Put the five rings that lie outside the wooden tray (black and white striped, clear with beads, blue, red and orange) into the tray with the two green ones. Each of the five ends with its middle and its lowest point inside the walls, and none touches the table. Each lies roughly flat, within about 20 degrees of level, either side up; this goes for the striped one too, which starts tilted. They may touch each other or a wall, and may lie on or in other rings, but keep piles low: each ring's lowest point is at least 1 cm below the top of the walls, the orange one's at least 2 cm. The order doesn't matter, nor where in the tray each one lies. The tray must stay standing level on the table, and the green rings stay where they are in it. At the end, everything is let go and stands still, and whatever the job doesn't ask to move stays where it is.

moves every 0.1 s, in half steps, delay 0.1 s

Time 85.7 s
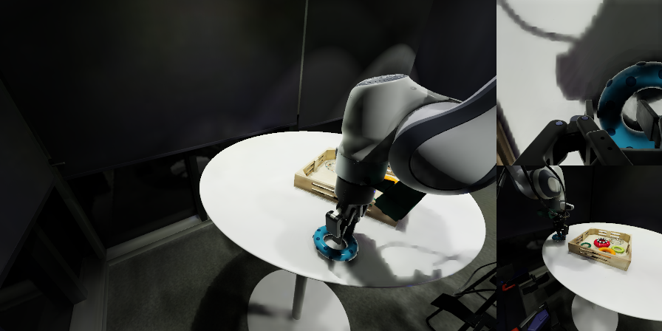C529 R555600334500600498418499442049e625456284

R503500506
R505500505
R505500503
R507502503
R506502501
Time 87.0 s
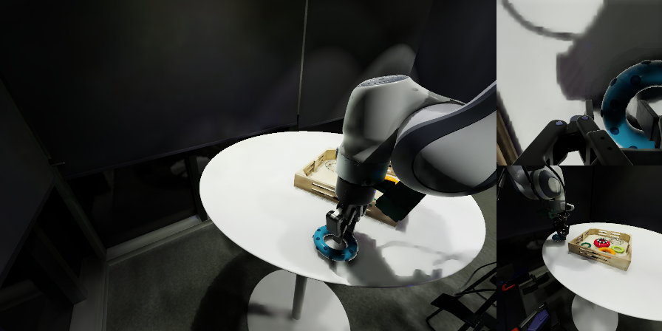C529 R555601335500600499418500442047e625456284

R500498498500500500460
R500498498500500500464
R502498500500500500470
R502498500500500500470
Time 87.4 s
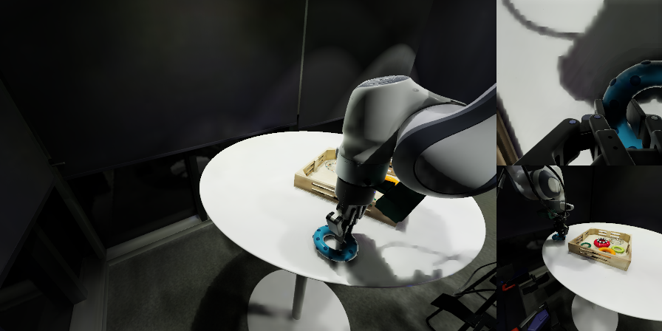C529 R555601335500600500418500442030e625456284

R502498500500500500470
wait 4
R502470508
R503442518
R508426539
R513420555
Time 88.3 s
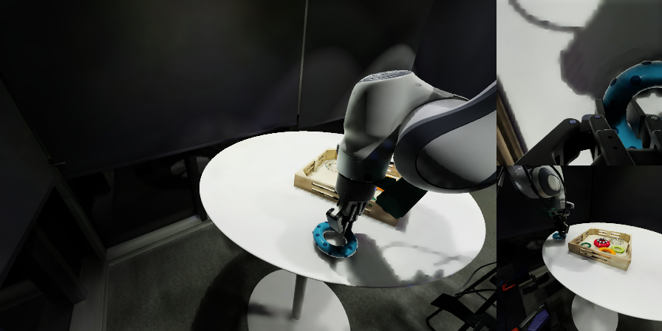C529 R555596337500600501418500443029e627455283

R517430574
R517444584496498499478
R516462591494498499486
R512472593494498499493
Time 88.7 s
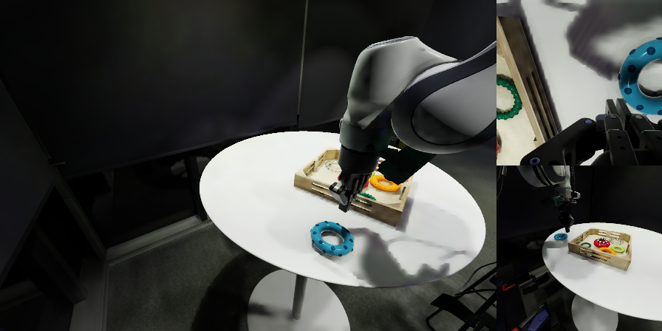C529 R558587346499600503418501443004e631453281

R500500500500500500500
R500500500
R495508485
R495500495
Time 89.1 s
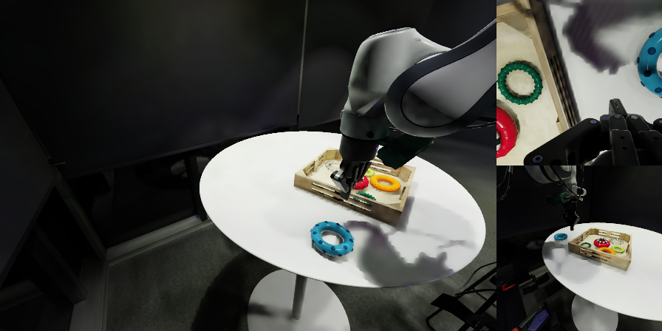C529 R560585351500600503418501443000e632453282

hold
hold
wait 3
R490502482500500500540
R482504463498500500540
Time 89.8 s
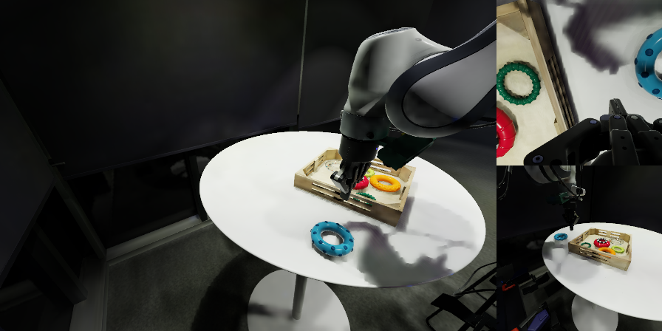C529 R560584351499600503418501443002e632453282

R485504466498500500540
R486504460498498500536
R486504462498498500527
R486504462498500500518
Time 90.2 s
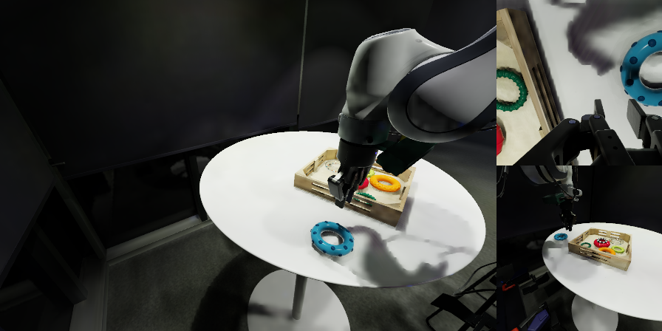C529 R557585346499600502418501443035e632453281

R488502470498500500509
R491506473
R491508477
R494510479
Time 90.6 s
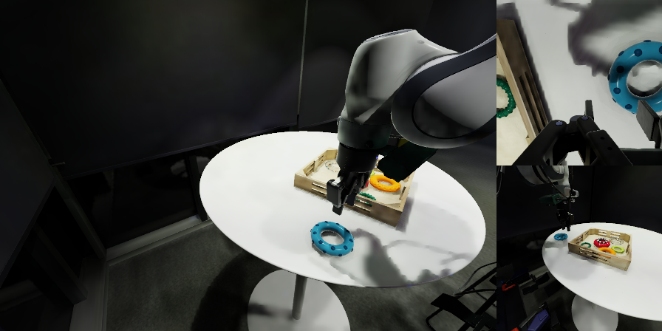C529 R556586342500600502418501442049e631452281

R492512479498500500500
R492512479
R490514480
R491512483
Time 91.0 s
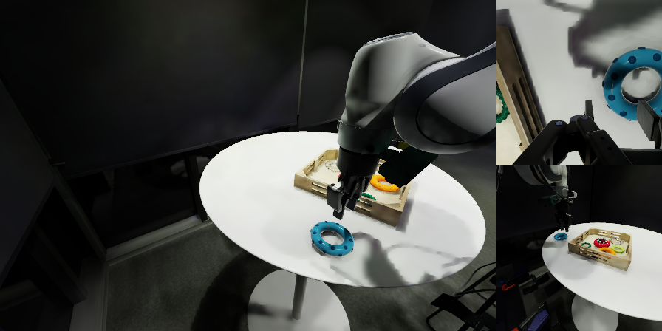C529 R555587340500600501418501442049e631452280

R492510489
R493508493
R493506497
R493506497
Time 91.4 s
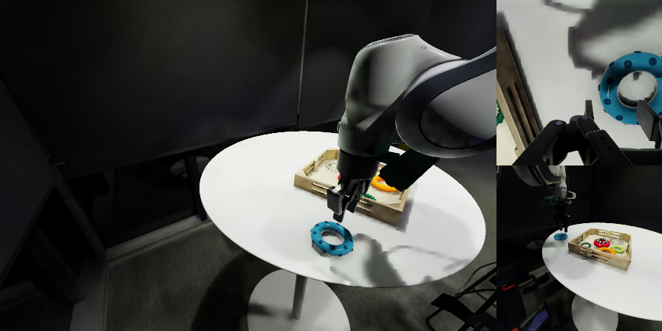C529 R555587338500600501418501442049e631452280

R493506497
R493506497
R495506497
R496506499
R498506500
R498504500
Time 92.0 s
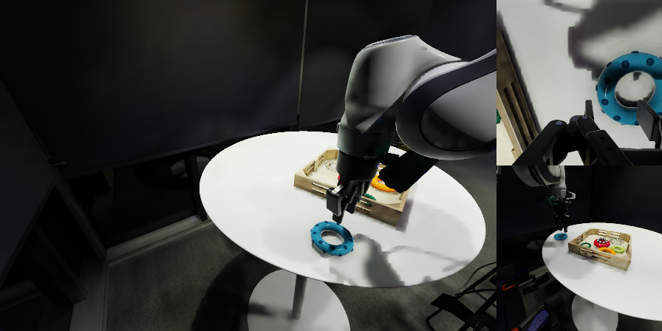C529 R554588338500600501418500442049e631453280

hold
hold
hold
hold
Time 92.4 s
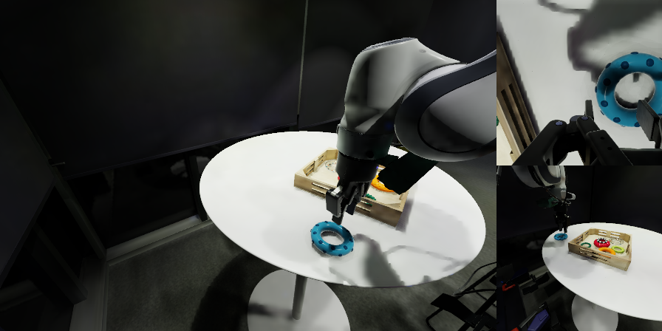C529 R554588338500600501418500443049e630453280

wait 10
R504512499498498498500
R506524499
R504538499
R502546500
R500546502
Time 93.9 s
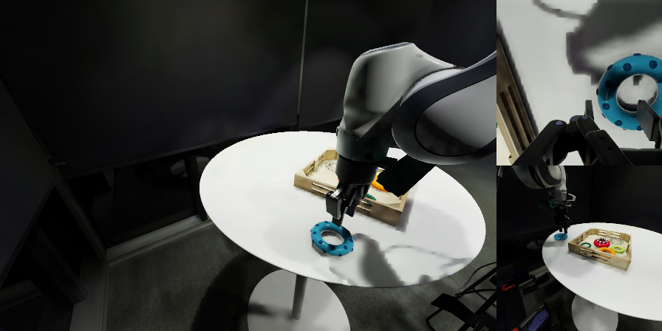C529 R555591338500600500418500442049e629454281

R500540502
R500532502
R500526502
R498522502
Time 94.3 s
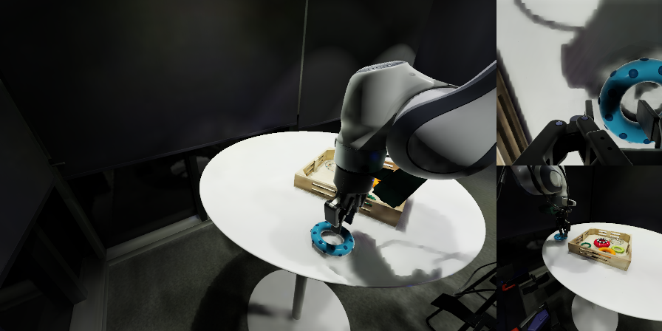C529 R555596338500600499418500443049e626455284

R499522504
R501522504
R501518504
R501512504
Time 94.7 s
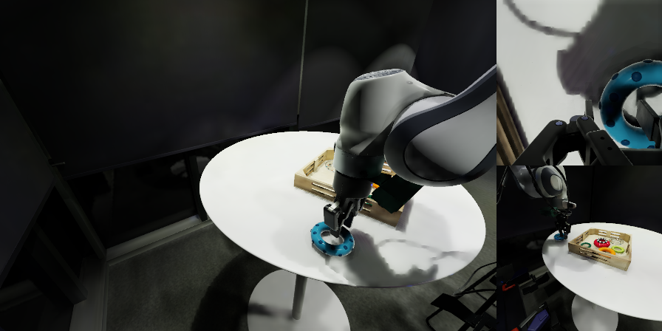C529 R555599338500600499418499443049e625456285

R499506504
R499504504
R499502504
hold
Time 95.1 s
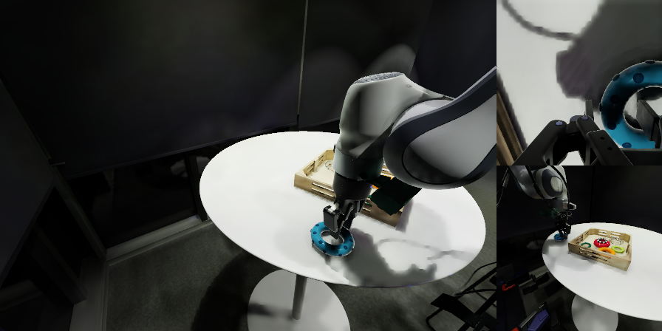C529 R555600338500600499418499443049e625457285

hold
hold
hold
hold
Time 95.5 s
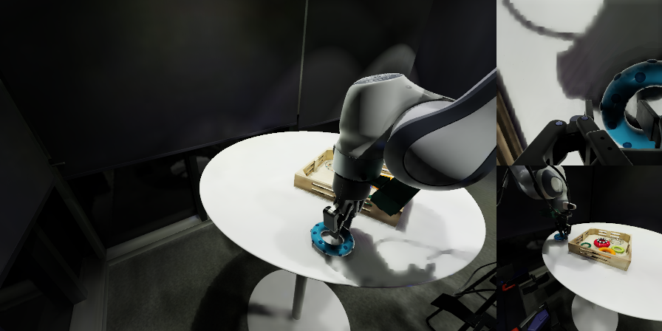C529 R554600338500600500419500442049e625457286

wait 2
R500502500
R500504500
R500504500500502500460
R500504500500502500460
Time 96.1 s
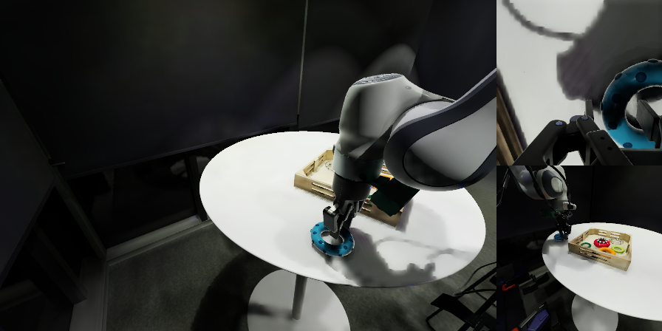C529 R554600338500600500419500442047e624457286

R500502500500502500460
R500500500500502500464
R500500498500502500471
R500500498500502500471
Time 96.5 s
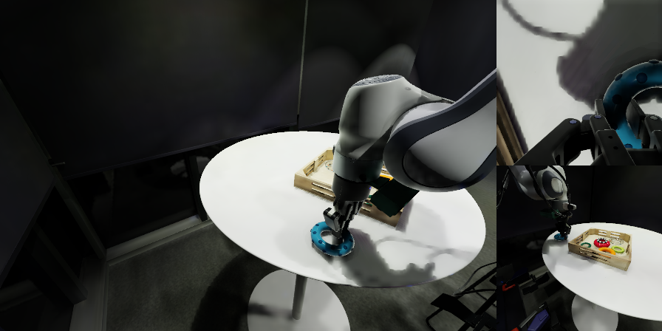C529 R555601338500600500419500442029e624457286

R500500498500500500471
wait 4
R502470508
R503442516
R509424535
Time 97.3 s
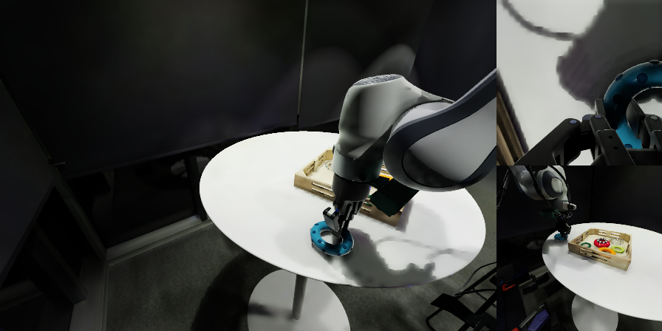C529 R554600339500600500419500442029e625457286

R518412551
R528418568
R531430575
R532448579
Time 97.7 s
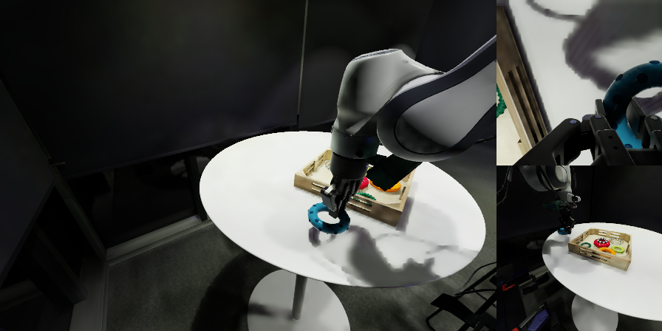C529 R554590347499600502418501443029e628455285

R530460580494498499490
R526468581494498499490
R520474584492498500490
R517480584492496500490
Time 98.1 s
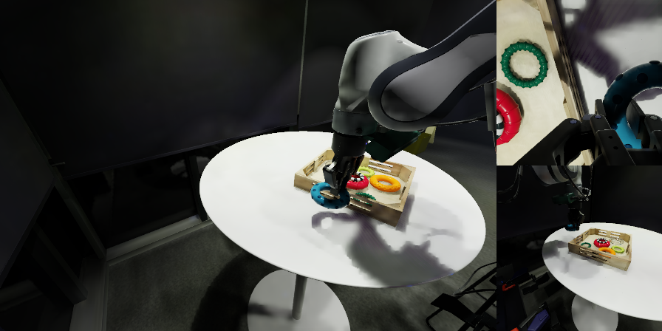C529 R559584360500600503418502443029e630455287

R515484587492496500490
R513486587492496502490
R513486587492496502490
R511486588492496502490
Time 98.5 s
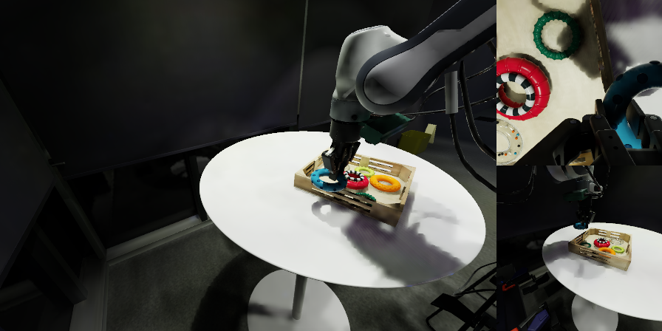C529 R562581374500600503418502443029e629458292

R511484588492496502490
R511488588492496502490
R509494590490496502490
R508514582490498502490
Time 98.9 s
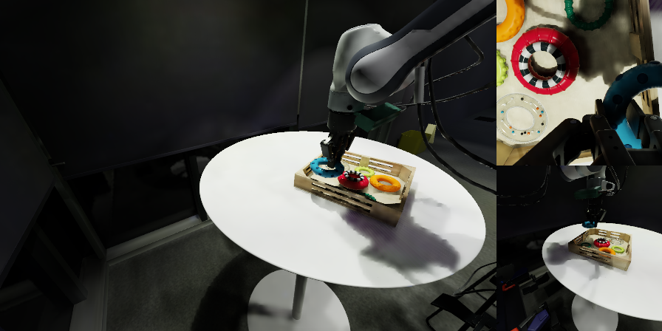C529 R565579387501600503418502443029e628462298

R506534574490498502490
R502552553492496502490
R499562535492496502490
R496560519493496504490
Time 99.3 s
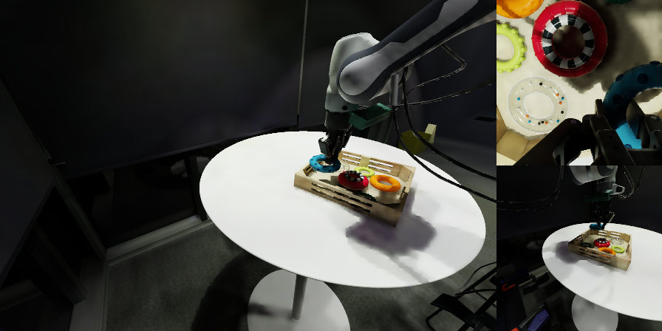C529 R568585398502600502418502444029e626468306

R492554512495496505490
R492534510497496505490
R491528506497496505490
R493522505497496505490
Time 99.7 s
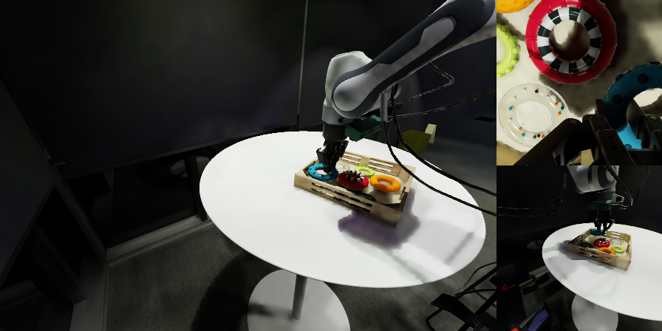C529 R568593399502600501418502443029e624472309

R493518505497496507490
R493518504497496507490
R494516503497496507490
R494516503497498505490
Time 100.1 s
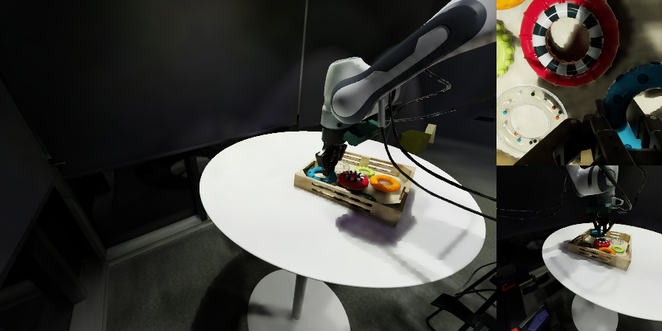C529 R567596399502600501418502443029e623474310

R496510501497498505490
R494512501497498505490
R494512503497498507490
R494512503497498507490
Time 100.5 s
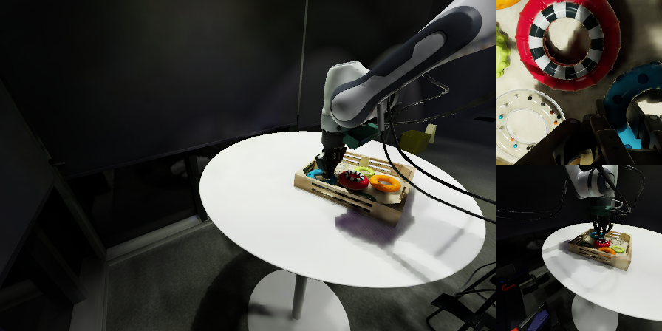C529 R567598399502600501418502443029e623475311

R494508503497498505490
R496504501497498505490
R494500503497498505490
R494498503497498507490
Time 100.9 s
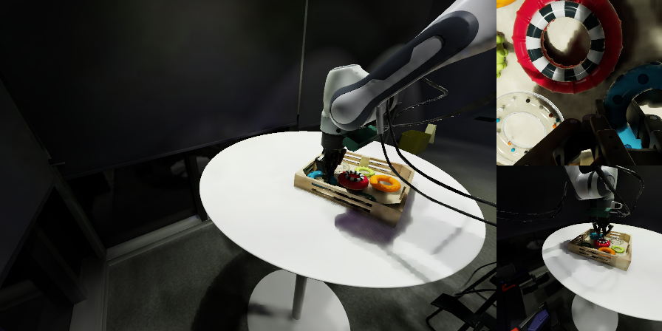C529 R567600399502600500418502443029e623475311

R494498503497498507490
R494498503497498505490
R496498503
hold
hold
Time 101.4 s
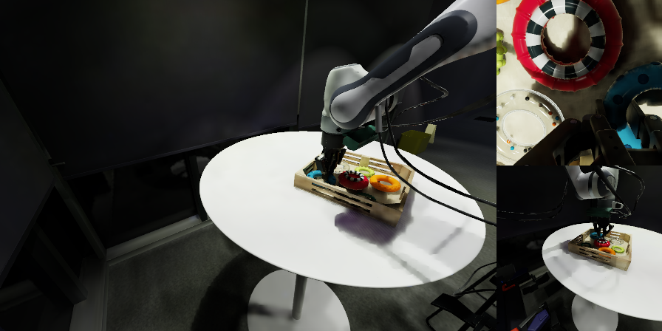C529 R567599399500600500418500443028e623475311

hold
hold
R499500496
R499500496
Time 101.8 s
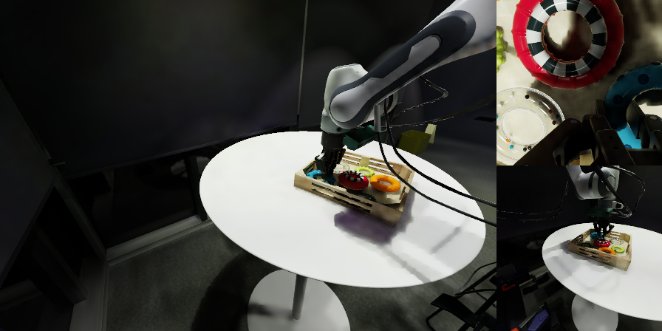C529 R567599400500600500418500442028e623476312

R499500496
R499498496
hold
hold
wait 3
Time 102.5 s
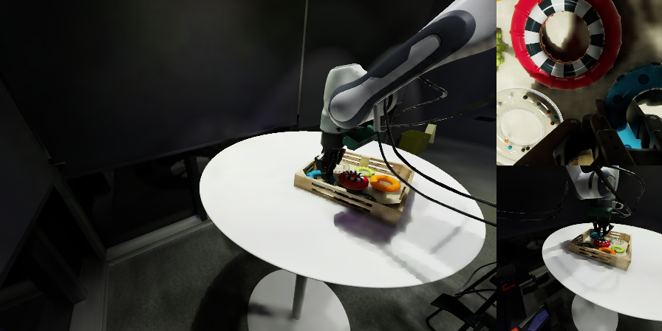C529 R567599399500600499419500442028e623476312

R502500500500500500517
R502500500500500500517
R502500500500500500517
R500500500500500500510
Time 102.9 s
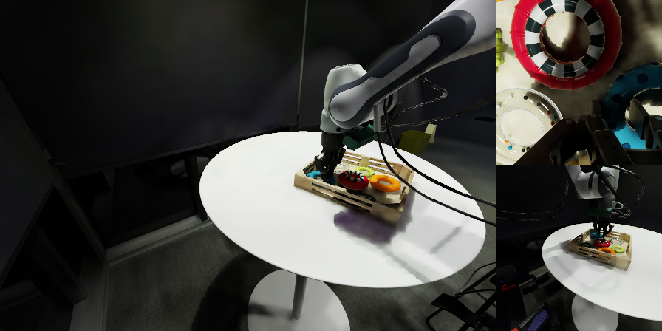C529 R567599399500600499418499442040e623476312

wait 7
R502470500
R502440500
R502394500
R503358495
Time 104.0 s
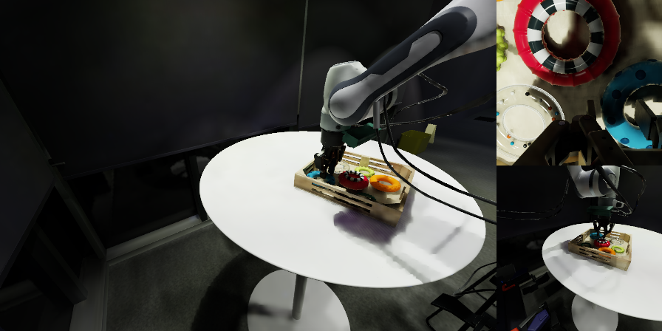C529 R566596400500600499418499442045e624475311

R505334493
R504328491
R506378491
R506432491
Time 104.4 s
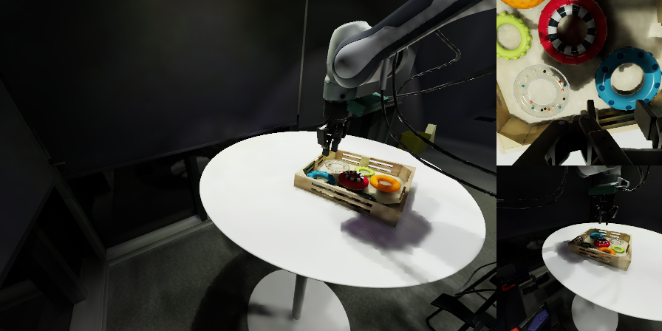C529 R566570400500600499418500442045e627467305

R506480491
R505506493
R503510495
R503510495
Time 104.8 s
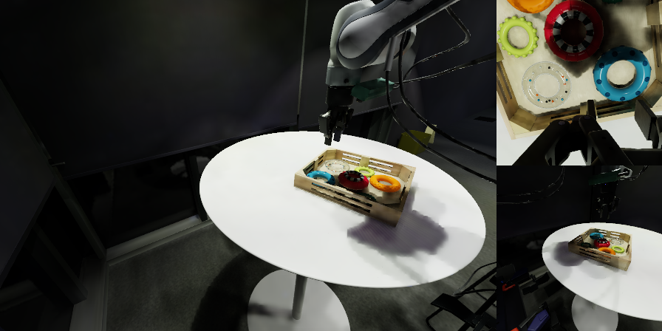C529 R566567400500600499418500442045e629465303

R501508496
R502504498
hold
hold
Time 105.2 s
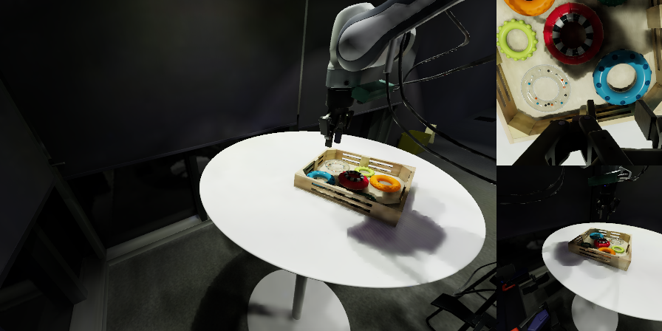C529 R567568399501600498418499442045e628465303

hold
hold
hold
hold
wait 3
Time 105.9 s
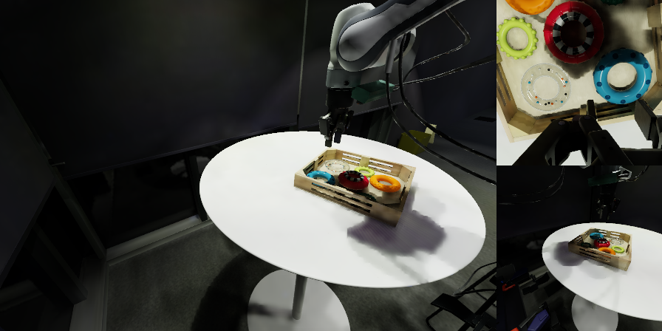C529 R567568399500600499419499442045e628465304

hold
hold
hold
hold
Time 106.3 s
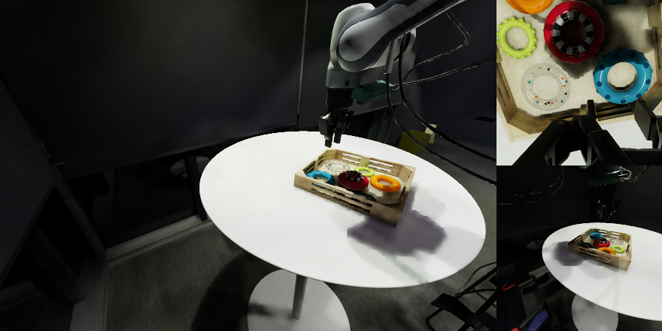C529 R567568400500600499419499442045e628465304

hold
